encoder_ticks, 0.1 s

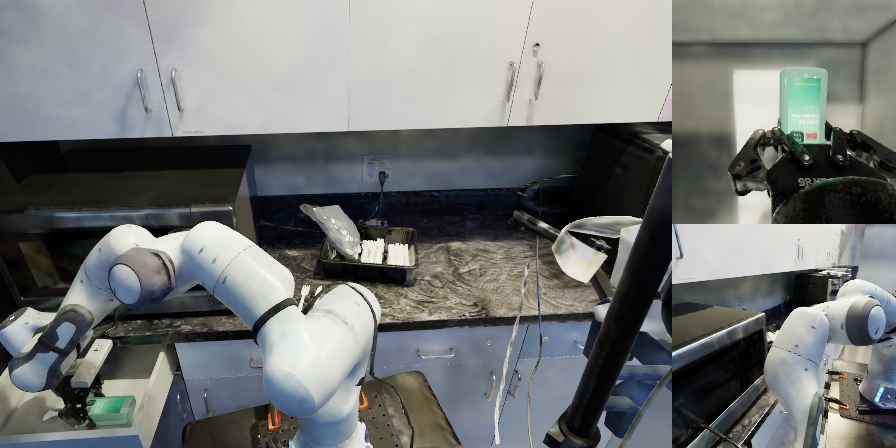R joints 45 66 17 -76 -26 123 -8, 356 533 -153, -7 -26 -96, -98 20 2, 68. Camera -465 112 818, 83 -23 -50, -26 -96 0
2558,2804,2239,1186,1757,3449,1956,68

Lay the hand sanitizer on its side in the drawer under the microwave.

2558,2804,2239,1187,1757,3449,1955,34
